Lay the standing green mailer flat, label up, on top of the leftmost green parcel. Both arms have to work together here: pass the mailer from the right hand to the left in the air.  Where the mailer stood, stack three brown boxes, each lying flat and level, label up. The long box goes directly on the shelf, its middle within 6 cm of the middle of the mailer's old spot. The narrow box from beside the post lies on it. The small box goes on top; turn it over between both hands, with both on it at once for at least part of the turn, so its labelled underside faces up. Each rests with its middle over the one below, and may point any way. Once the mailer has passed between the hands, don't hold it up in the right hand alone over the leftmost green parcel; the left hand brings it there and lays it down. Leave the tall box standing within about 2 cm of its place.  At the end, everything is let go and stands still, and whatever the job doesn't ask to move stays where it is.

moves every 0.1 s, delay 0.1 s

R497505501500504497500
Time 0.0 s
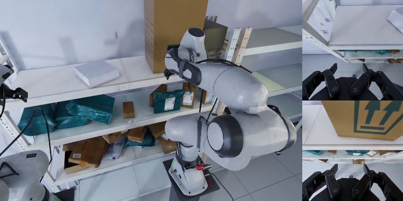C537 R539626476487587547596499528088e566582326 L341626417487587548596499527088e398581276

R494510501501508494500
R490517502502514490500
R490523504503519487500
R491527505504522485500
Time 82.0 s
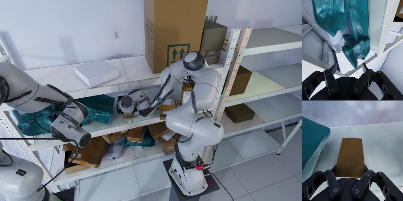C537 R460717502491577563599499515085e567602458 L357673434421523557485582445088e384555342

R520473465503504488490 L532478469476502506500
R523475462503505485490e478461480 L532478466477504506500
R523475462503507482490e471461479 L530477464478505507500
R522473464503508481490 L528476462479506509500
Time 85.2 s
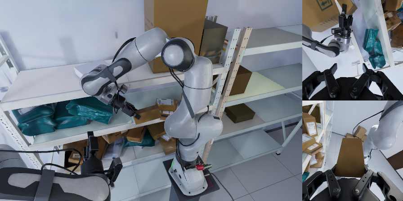C537 R491657424580556479504459409085e531561409 L440635370467492594461592494088e374564297

R500507482503521515490 L557526506498506513500e565503507
R501509485503519516490 L554526508497505514500e549516484
R502508490502518516490 L553525510497504517500
R502508494502518516490 L554523510499505520500
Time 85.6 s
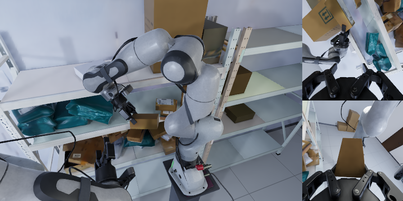C537 R487659415564567464487463408085e531557386 L452644371473488596449586496088e393564299

R503506497500515515490 L555523511501505521500
R503506497499513514490 L555523512503505522500
R502506497497513515490 L555524513504504522500
R502506496496514515490 L555525514504504522500
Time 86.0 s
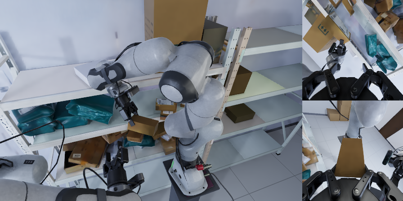C537 R485660413547577457474465410085e531559367 L463653374478486597434575495088e402572289

R502505496494516517490 L553524514504503521500
R502505497493517517490 L550522513504503519500e536552470
R504505498493512514490 L542514509503503514500e526541478
R504505498493512514490 L537510506503503510500
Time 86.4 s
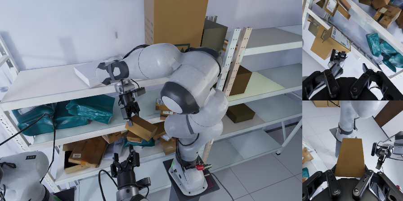C537 R483660412526582449463460416085e533561358 L472661378482480596421561498088e412584281

R502505497492514515490 L533508503502502508500
R501505497491516517490 L530507502501502507500
R502504499490518518490 L527507502500501506500
R502504500489518519490 L525506502499501505500
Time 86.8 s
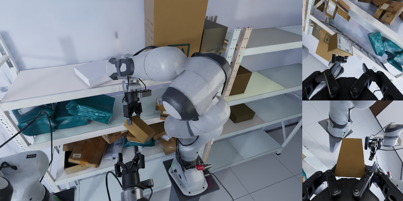C537 R482660411505583444456451424085e535563353 L476664379485476596416555500088e416591277

R502504500488518519490 L524506502499501504500
R502503501488518519490 L524505502499501504500
R502503501488519519490 L524506502499502504500
R502502502488519519490 L524506503499502504500
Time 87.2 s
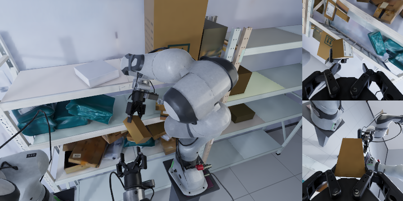C537 R481659412478577440452438438085e537564350 L478666380485475596414551500088e418594276

R502502503488520518490 L525506503500502504500
R503502503489519518490 L525505503500502505500
R503502503489519518490 L526505502500502505500
R504503501491513513490 L524503501500502504500
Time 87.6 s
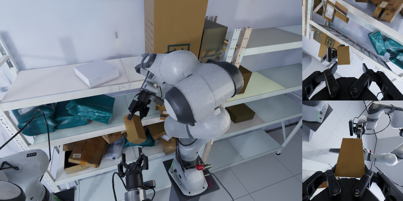C537 R479658414453566441454425453085e538564348 L480668381486474595412548500088e420597276

R505504500493507508490 L522501500499502502500
R504504498495503504490 L521499500
R504503498496501502490 L520498500
R504503498496500502490 L519498500
